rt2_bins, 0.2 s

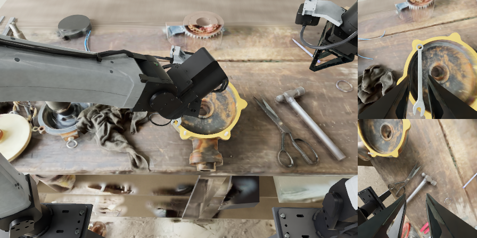R 305 -292 202, 10 23 -97, 90 -44 -2, 39. L 278 6 107, 68 -7 -73, -16 -98 -7, 36. Camera -93 -2 555, 56 2 -83, 2 -100 -1

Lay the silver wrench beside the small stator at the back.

0 128 128 128 128 128 128 152 129 127 128 127 129 128 162
